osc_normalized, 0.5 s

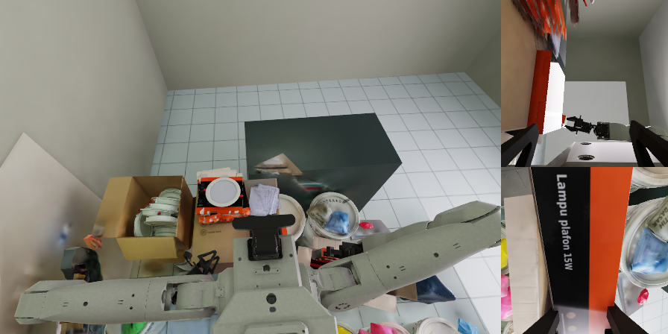R 185 -405 -1, 22 6 -97, 96 -20 21, 31. L 191 200 119, 66 -76 0, 1 0 100, 83. Camera -102 45 1220, 57 -2 -82, -6 -100 -2

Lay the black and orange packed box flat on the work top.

[0.278, 0.043, 0.171, 0.092, -0.491, 0.239, 0.57, 0.000, 0.000, 0.000, 0.000, 0.000, 0.000, -0.87]
